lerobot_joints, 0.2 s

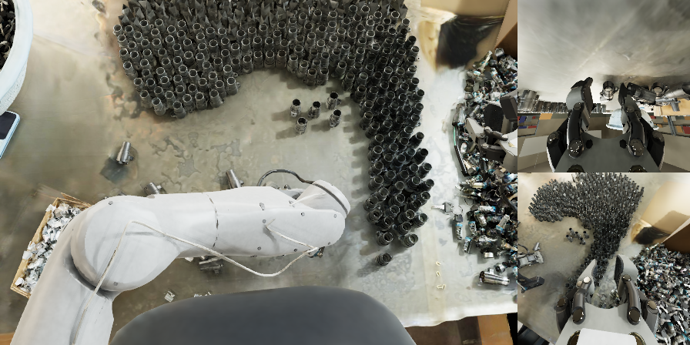R joints 69 -64 -122 -112 29 -24 -43, 472 -390 245, 80 34 -50, 40 -92 0, 31. L joints -5 -105 34 -68 29 -43 -67, 404 -27 20, 32 30 -90, -70 71 -1, 41. Camera 181 -8 935, 31 -2 -95, -6 -100 0
{"right_j1.pos": 69.3, "right_j2.pos": -64.2, "right_j3.pos": -122.2, "right_j4.pos": -112.0, "right_j5.pos": 29.5, "right_j6.pos": -24.1, "right_j7.pos": -42.5, "right_grip.pos": 26, "left_j1.pos": -5.0, "left_j2.pos": -104.9, "left_j3.pos": 33.6, "left_j4.pos": -68.4, "left_j5.pos": 28.8, "left_j6.pos": -42.7, "left_j7.pos": -67.3, "left_grip.pos": 34}

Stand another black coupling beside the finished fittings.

{"right_j1.pos": 69.3, "right_j2.pos": -64.2, "right_j3.pos": -122.2, "right_j4.pos": -112.0, "right_j5.pos": 29.5, "right_j6.pos": -24.1, "right_j7.pos": -42.5, "right_grip.pos": 26, "left_j1.pos": -4.5, "left_j2.pos": -105.0, "left_j3.pos": 33.9, "left_j4.pos": -67.9, "left_j5.pos": 29.2, "left_j6.pos": -42.7, "left_j7.pos": -67.1, "left_grip.pos": 29}
